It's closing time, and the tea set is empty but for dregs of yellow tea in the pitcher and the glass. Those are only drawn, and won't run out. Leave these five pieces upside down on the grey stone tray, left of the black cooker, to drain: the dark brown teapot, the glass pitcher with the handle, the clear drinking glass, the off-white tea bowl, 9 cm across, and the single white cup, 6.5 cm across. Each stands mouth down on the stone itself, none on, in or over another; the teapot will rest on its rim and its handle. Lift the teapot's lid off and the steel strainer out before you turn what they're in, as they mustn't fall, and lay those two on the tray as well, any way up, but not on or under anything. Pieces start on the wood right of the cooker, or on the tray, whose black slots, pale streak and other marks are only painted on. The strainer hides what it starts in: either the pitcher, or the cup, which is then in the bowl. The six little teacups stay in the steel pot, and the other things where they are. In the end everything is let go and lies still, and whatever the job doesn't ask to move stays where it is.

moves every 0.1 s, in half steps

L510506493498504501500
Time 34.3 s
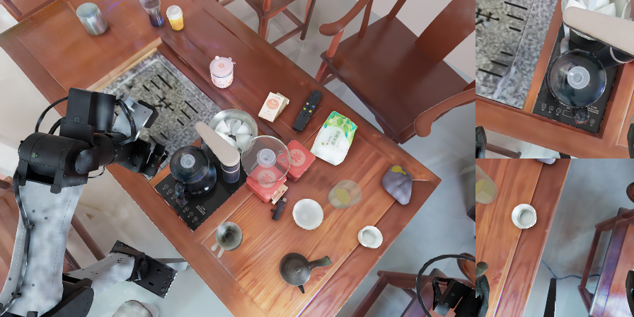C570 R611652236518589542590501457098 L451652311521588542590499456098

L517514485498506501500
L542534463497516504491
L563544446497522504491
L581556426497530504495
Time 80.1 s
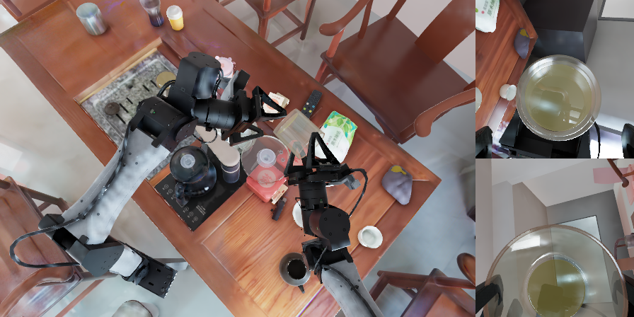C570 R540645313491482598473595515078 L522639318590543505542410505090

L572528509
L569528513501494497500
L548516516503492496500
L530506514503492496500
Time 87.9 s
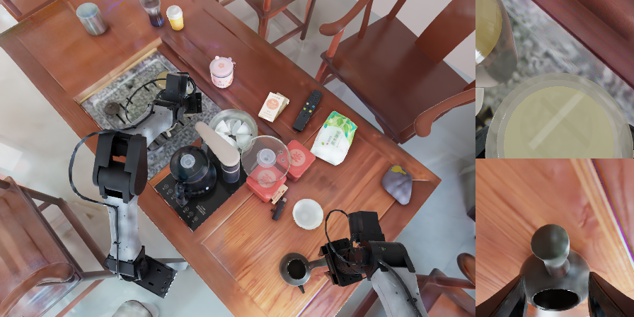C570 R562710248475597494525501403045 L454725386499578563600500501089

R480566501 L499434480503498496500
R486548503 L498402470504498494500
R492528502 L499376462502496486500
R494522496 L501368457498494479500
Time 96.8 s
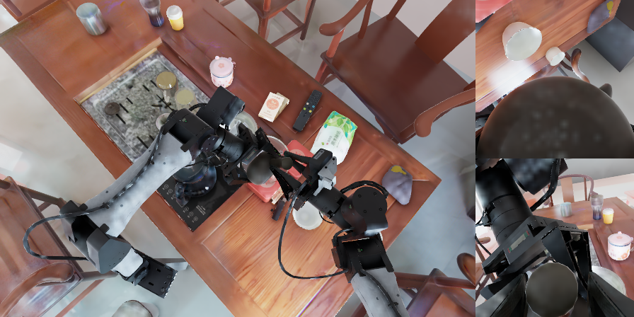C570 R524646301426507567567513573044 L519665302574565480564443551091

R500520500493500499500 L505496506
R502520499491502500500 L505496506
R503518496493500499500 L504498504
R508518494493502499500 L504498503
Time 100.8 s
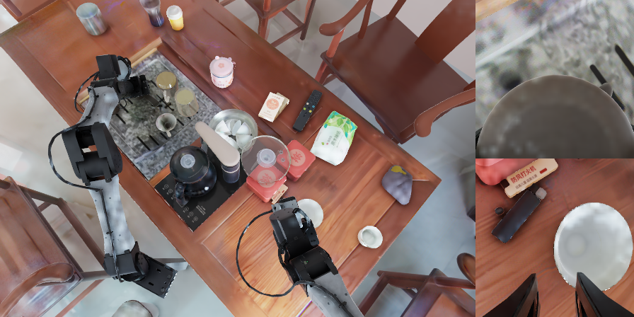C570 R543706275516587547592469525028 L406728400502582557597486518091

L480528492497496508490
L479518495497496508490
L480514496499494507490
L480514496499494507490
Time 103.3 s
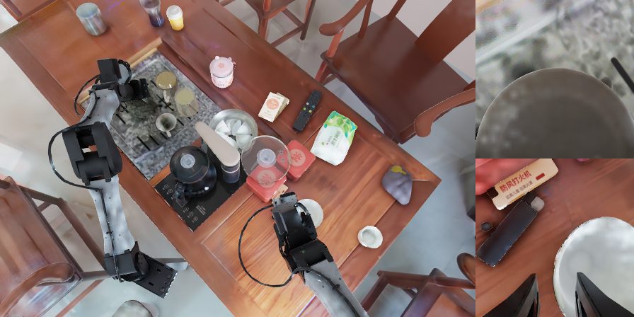C570 R545715280516586548592470524028 L404732398497583555597490520097

R503538514 L504400469501500497500
R503526505 L516366456500498491500
R504526500 L524344454504494485500
R505528497494500496500 L555344441498492474500
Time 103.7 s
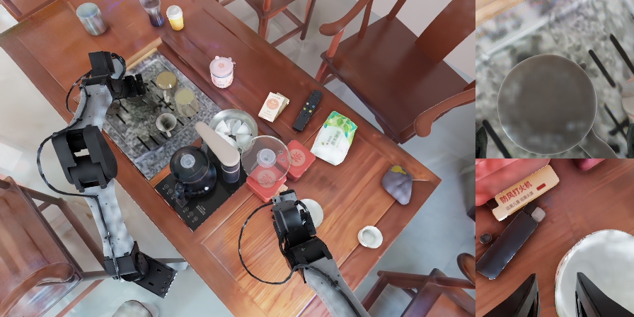C570 R544715282515585550592470524028 L406716392499584554597487521097

R506528495494500496500 L586360426491492464500
R506528495494500496500 L620380418487494455500
R506526495494500496500 L648390415485496452500
R506516495495500498472 L666398417485500452500
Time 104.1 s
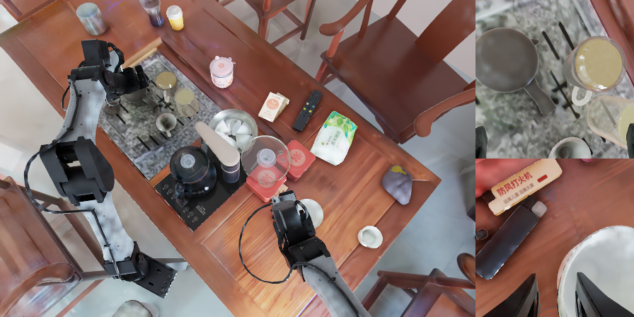C570 R545718282516586548592470525019 L420697382513585551593471525097

R504506498497500499472 L669400418485500452500
R502502499500500500490 L664402416483500453500
R498504496498500501494 L660406413484500454500
R498488496498500501494 L657406408482500455500
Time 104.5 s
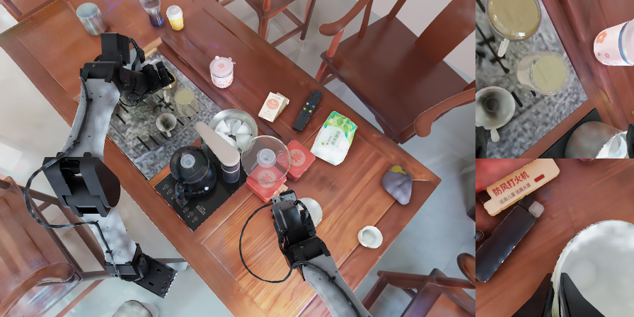C570 R545718282516586549592469525006 L445684372531584545586455525097

R498474496498500501494 L656406404482502455500
R497452499501502506494 L653404399481502453495
R496428502504504512494 L648406394479504454495
R490406516517512530494 L643408388477504453500
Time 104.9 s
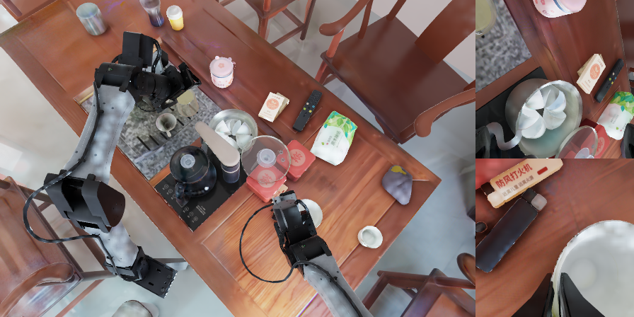C570 R545717281514588545593472526006 L469671359549579538576441526093

R485386532531520545494 L640410383475506454500
R475364553545528563494 L635412377470508454500
R466354566554532576494 L633412373469510455500
R459348574556532586494 L632416371463512453500
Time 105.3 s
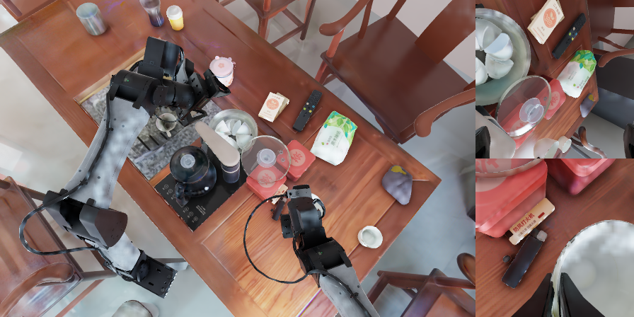C570 R543703286498582557599495510006 L491660342565571526565430529093

R456344578558530589494 L634418370462514454500
R456336578558528594494 L628430376460516455500
R458324577559524596494 L622438385459518458500
R462312575558522598494 L600448410467516465500
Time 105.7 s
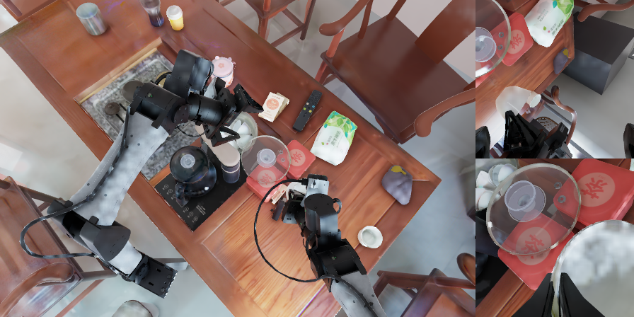C570 R539689295479564574594534497006 L511653325579561507555425538093

R465298573559520600494 L582454432474514470500
R470288569561516604494 L552464456482510478500
R471276566562512606494 L531472473487506484500
R476276559561510599494 L516482483492504488500
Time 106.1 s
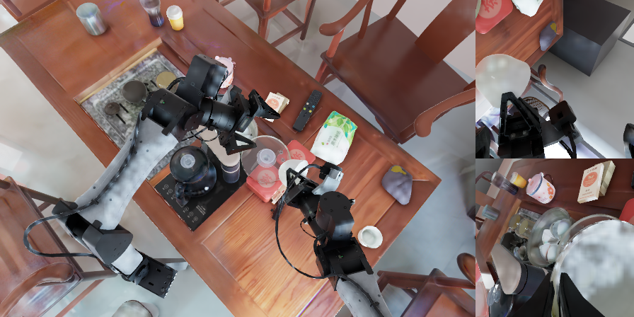C570 R535671305466537587569572496006 L518649319584554499550424542093

R479284553558506594494 L513486487494504492500
R485314541550504573494 L512488487496504493500
R490344530542502557494 L510488488497504495500
R496376515535500538494 L510488488499504494500
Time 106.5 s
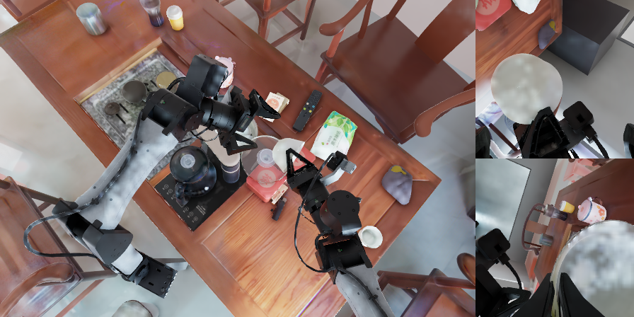C570 R533657311462514592543590504006 L519649319584554498549424543093

R499396507530500525494 L510488488499504494500
R499410503528500515494 L508490489
R499418503526500512494 L504492491
R501420502525500510494 L502494495
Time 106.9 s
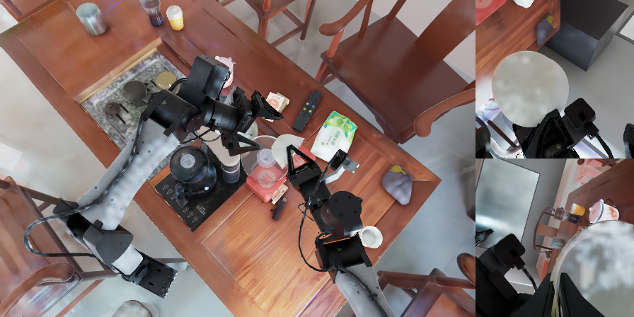C570 R533654312462509592537592507006 L520648318585552497548424543093

R501424502524500508494 L498492496
R501430502521500507494 L498494496
R500446500518500504494 L498494496
R501468497510500502494 L496494497
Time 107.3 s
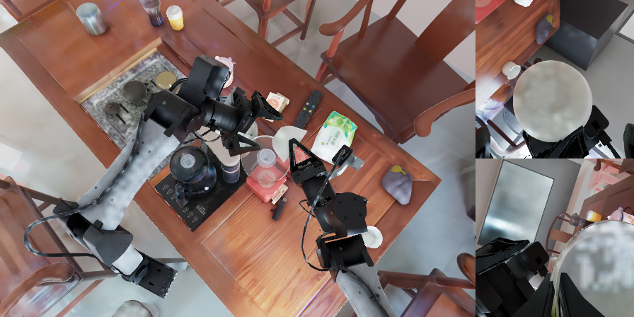C570 R533646312461499592534593515006 L520648318586551496548423543093

R501486497 L497494499
R501496497 L497496499
hold
hold
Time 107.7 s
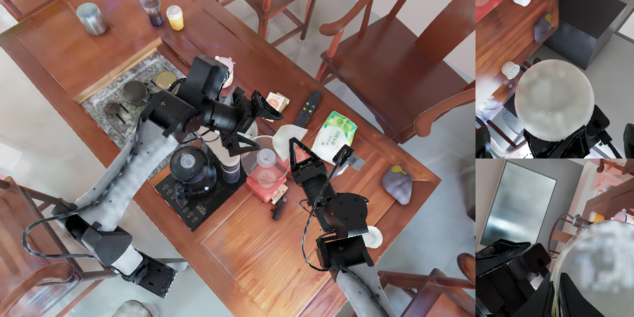C570 R533645312461498592534593516006 L520648318586551497547423543093

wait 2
L507506501
L516510501
L536524500500498500500
L555536502
L559540506501494502500
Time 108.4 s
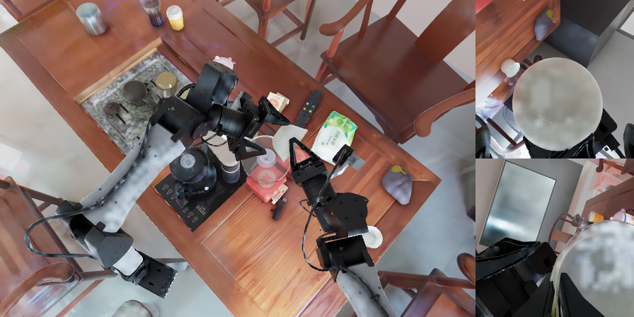C570 R533645312461499592534593516006 L525650315586551495548423542093

L556534514503492501500
L538530523501490502500
L525532528499490503500
L514532529497492504500
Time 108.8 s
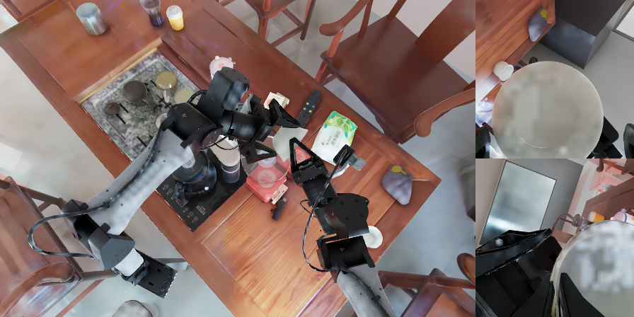C570 R533644312461499592534593516006 L530651315587549497546422542093

L512532523498494505500
L510530520498496505500
L509530518498496505500
L509530518498496505500
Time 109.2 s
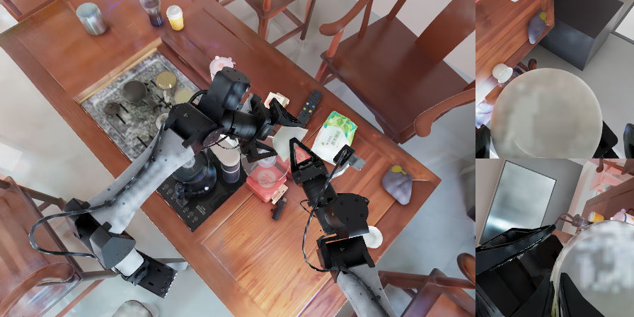C570 R533644312461499592535592516006 L530651316587549498545422542093

L507528514498496505500
L504518509497498504470
L502506504498500501470
L500498500500500500484
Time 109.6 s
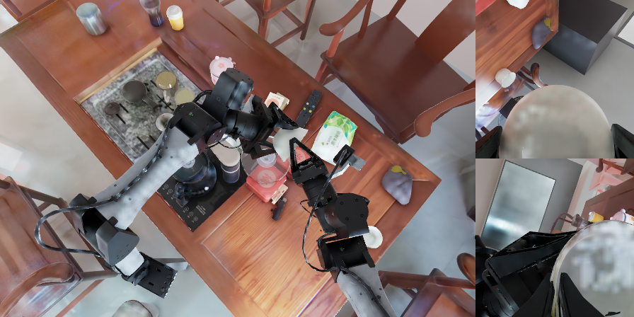C570 R533645312461499592535592516006 L531655317586551499547423544074

L500498500500500500490
L500498500500500500490
L500498500500500500490
R500500500500500500522
R500500500500500500522
R498500501500500500517
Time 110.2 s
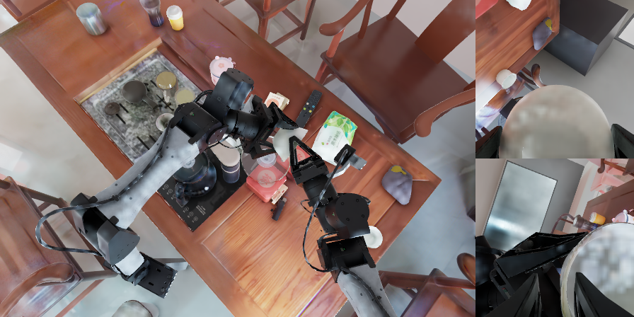C570 R533643312461498592534592517027 L531656318586552499547424544074

R498508501 L499492498
R499512503 L500490496
R499512503 L498490496
R501512497 L498490496
R502512495 L498490496
R514514466 L499490498
R527518437 L499492498
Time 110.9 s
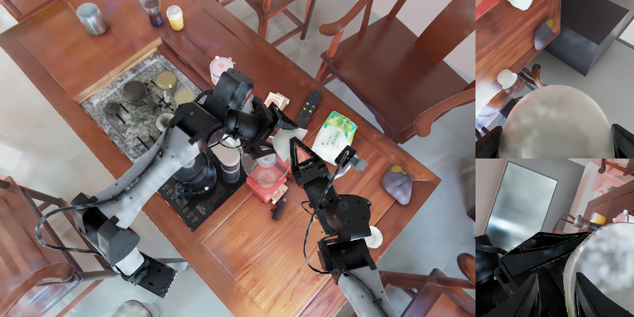C570 R534643310462498592535592517027 L531656318585552499547424545074

R543534425492504493500 L498490501
R552546429490508485500 L496492502504500498490
R563586444479514470500 L476492523512496501490
R574628452468518458500 L456494542520490504490
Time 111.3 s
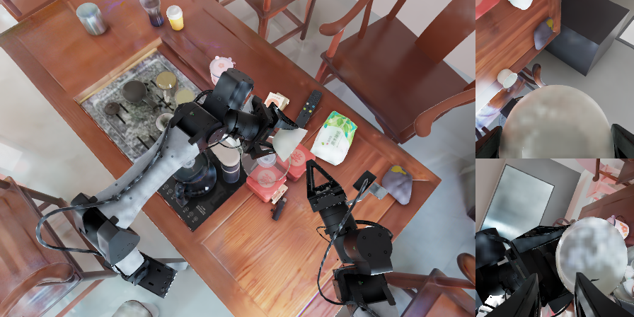C570 R541643299465498594539590517027 L531656318585552498547424545074

R589662453456522448540 L419496574533484508490
R599678448451526442540 L385494605547476513490
R606680438447526439536 L359498615556474519490
R609678432446526437516 L350504615562474525490
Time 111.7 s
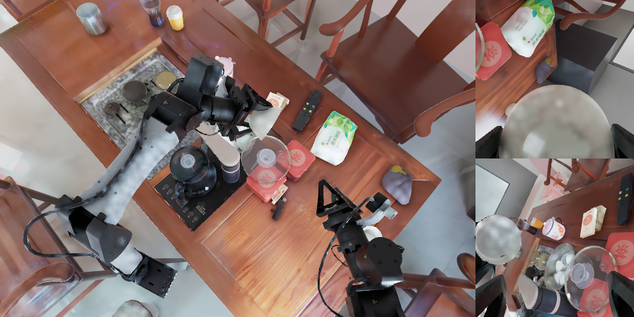C570 R558664290480524595564577494078 L514656334581556519547419537074

R612674424445524436508 L352516610563478531490
R613674417444524437500 L352522610563480536490
R614670410440522438500 L350534606558484540490
R614664405438522439500 L345540602555486544490
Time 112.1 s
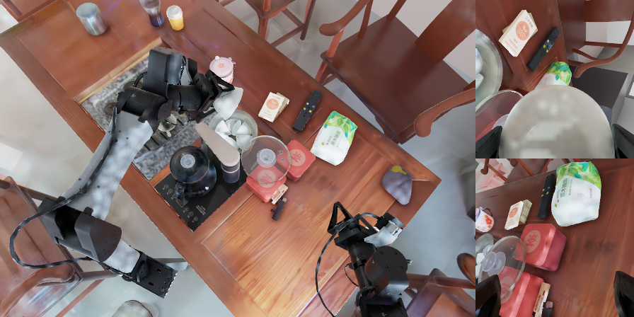C570 R572681280499544590580555474081 L493660348570560539555420526074

R611656400436520440500 L344552591551488548490
R608652394435518441500 L345564584547490553490
R596632401439516450500 L349576573540492554490
R584614409445514456500 L349584569535494556490
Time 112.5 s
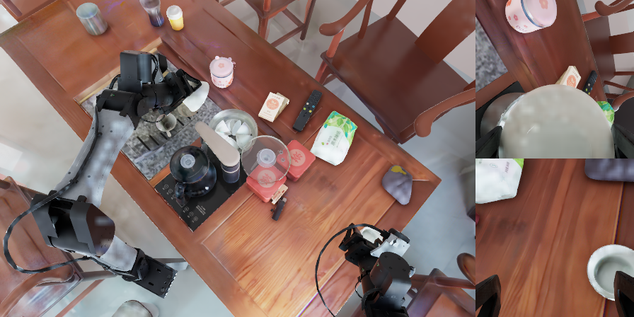C570 R590700267524563574587520455081 L466672361550566556572432517074

R560590428455510469500 L350600562529496557490
R543578438462506477500 L352614556522496558490
R525564452469504487500 L351628546513498558490
R513554460476504492500 L351632537511498557490
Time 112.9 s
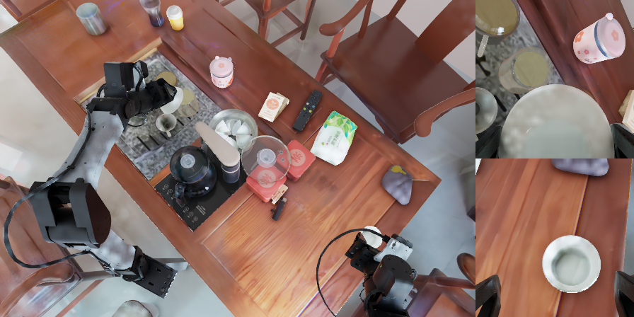C570 R596704262533566568588505453081 L444689367531573561586451515074

R505550466479504497500 L351628528509498558490
R504550467479504499500 L350628522507500559490
R503548470480506501500 L350624517506500562490
R503548470480506501500 L348622513506500562490
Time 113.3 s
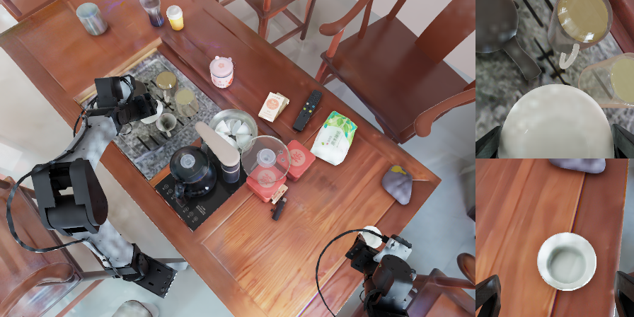C570 R597706261534568565588503452081 L423709368511578561595473517074

R502542472483504502500 L360606510506500557490
R501526479489504501500 L373590510506500553490
R500510491 L408570513507500541490
L436560510509500531490
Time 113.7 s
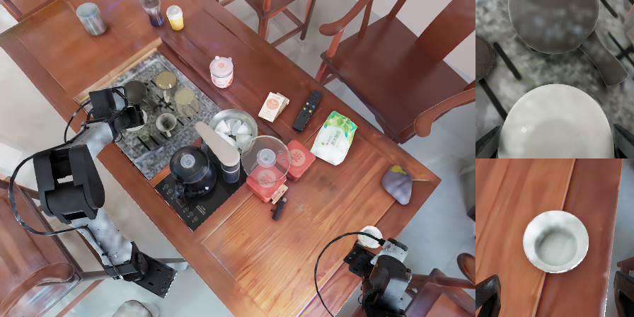C570 R597711258535572560587499451081 L407723369495579561598493517074

L461554506506500521490
L474556502505500515490
L478544500504500512490
L479536497503498510490
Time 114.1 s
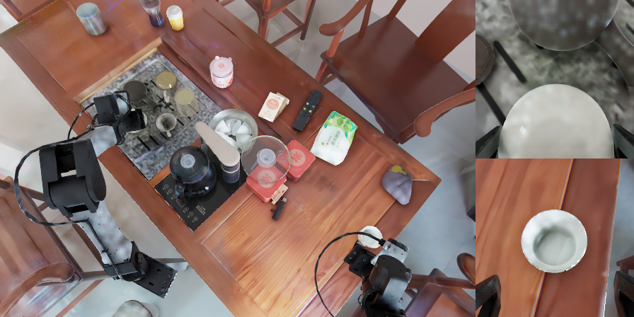C570 R597711258535572560587499450081 L406729370493578563599496515074

L480524496502498508490
L479518495501498506490
L482520491501498506490
L482520491499498507490
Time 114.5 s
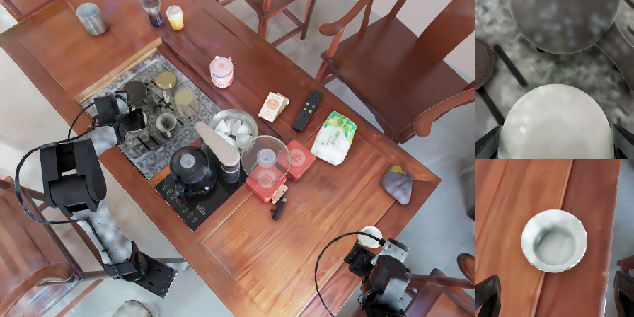C570 R597711258535572560586500450081 L406729371493577564599497515074

L481520489499496507490
L481522489498496505490
L484520490
L487514493
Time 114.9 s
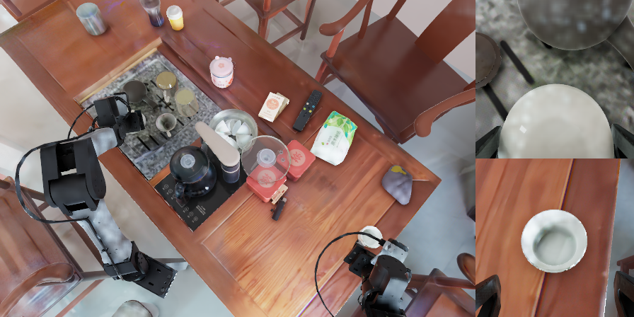C570 R597711258535572560586500450081 L404730370491576564599499516074

L495508494
L499508494
L502508495
L502506495
L502506495
L502506495
L502506495
L502506495
L502506495
L502506495
L502506495
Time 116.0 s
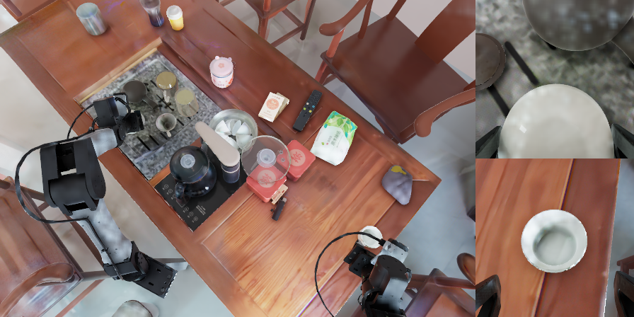C570 R597711258535572560586500450081 L403731370490576564599500516073

R504504507 L502506495497500499520
R507512514 L502506495497500499520
R516528532 L503504496497500499514
R522538549
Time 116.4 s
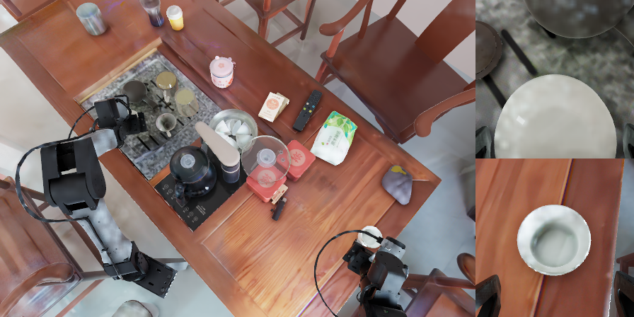C570 R598714259535573558586499450081 L403732369490578562599499516092

R527538558506498499500 L500478500
R528528564513496498500 L502464495
R521506555514496497500 L504432482
R513492545514494497500 L508398471506498499500
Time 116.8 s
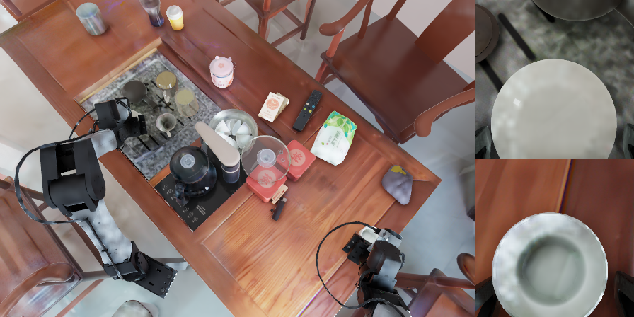C570 R602724264535575556586498448081 L404733366491580560599499516092

R506482530512494496500 L516364465508496494500
R504484521508496498500 L525354461507492487500
R502490513506496499500 L551360441501490475500
R501494511 L577368421493488463500
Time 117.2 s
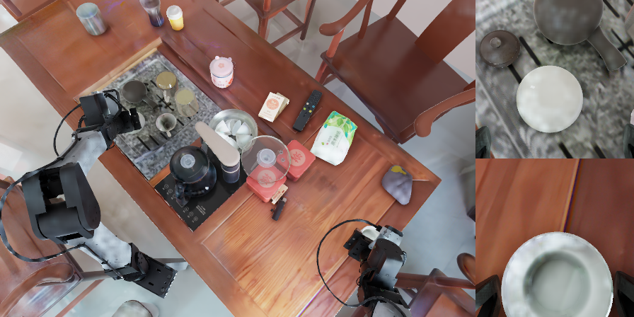C570 R602722267535572560586500449081 L406711359491578562598494521092

R500494509 L611378413490492453500
R501498506 L640384417487496446500
R500498504500498500468 L657394426484500441500
R501498502500500500468 L664396434482500437500
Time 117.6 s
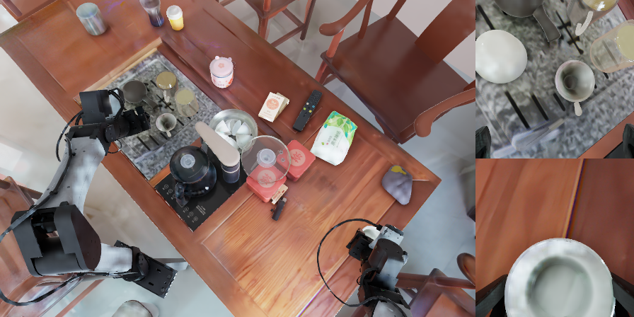C570 R602722268534571561587500451065 L425695348509582557594474524092

R501498502500500500482 L668396438480500438500
R500500500500500500487 L671396439478500437500
R500486500500500500488 L673396438475502437500
R500470500500500500488 L670398437470502437500
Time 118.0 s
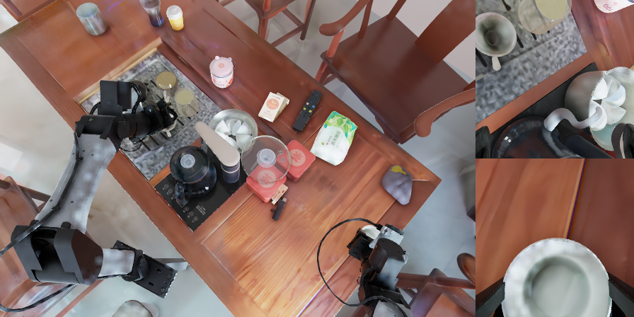C570 R602721268534572561587500451062 L451682341533582547584452526092

R495444503506502504490 L670396433467502438479
R488420508513502507490 L669394431463502440479
R468402525529504517490 L667398428459502440488
R447400538541504529490 L662406426453502443500
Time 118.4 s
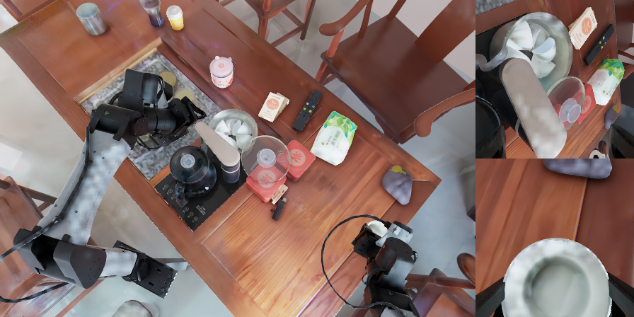C570 R602710271533567567586507450062 L477668333556576534569435532071

R418400555551500544490 L658408423450502445500
R395394572558496554490 L658402423450504445500
R382382590565494559490 L654398423453508447500
R377370598570492563490 L652396424454512449500
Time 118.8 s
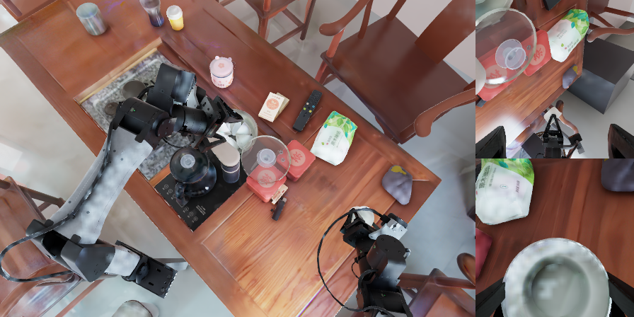C570 R586698281517555582583538458062 L501656323574566516554429545071

R374366597569490566490 L632406434462514454500
R375370594565488568490 L616412442468516458500
R375368589563488572490 L584428458477512467500
R377362584561486572490 L563436469484510472500
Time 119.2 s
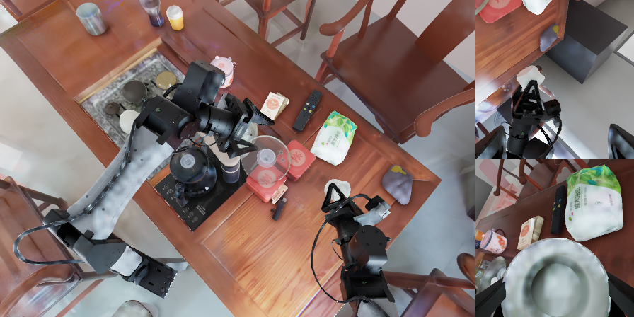C570 R569685294501535594570566475062 L517649316583556502546429554071

R379348576563486576490 L538448479492508479500
R382340568563484576490 L523456484499506485500
R387338556563484576490 L516462487503506487500
R394340547561482577490 L513464487504506489500
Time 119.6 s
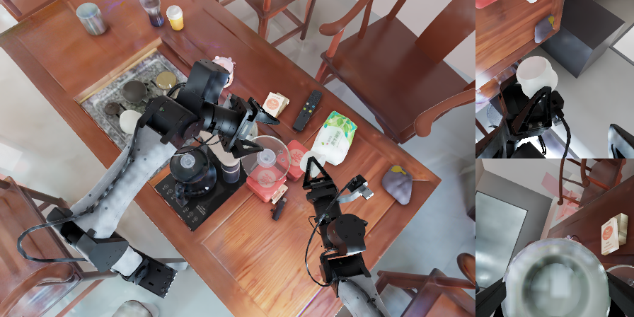C570 R550667307485507599545590500062 L520647315585553499544430557071

R412364530551484566490 L513464487505506488500
R433384518544488556490 L513464487505506488500
R463418503531494540490 L513470489504506491500
R483442497521498528490 L507476492504504494500
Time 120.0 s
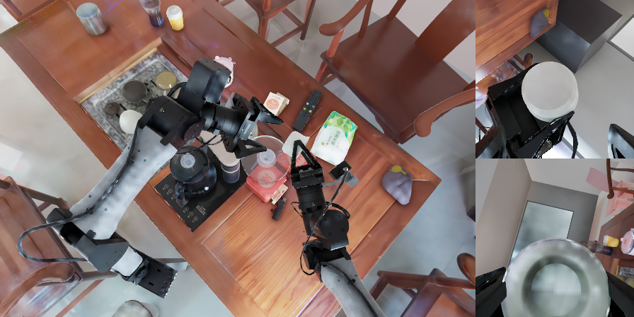C570 R537652313479482596518596522062 L521644314587550498542428555071

R495462494513500518490 L502484495
R497472495510500511490
R496478496508500507490
R496482496507500505490
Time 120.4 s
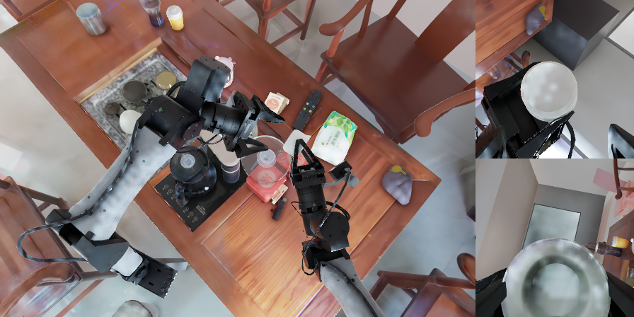C570 R537650313480479596514596524062 L522642314587548498542427554071

R496482496505500506490
R494484496505500506490
R495488498
R497492499
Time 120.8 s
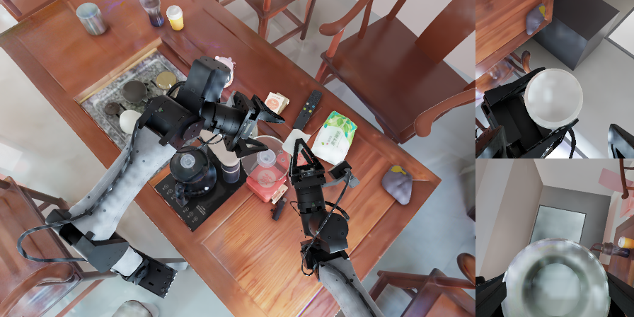C570 R536647312480476595511596527062 L522642314587548498542427554071

hold
hold
R500504500
hold
hold
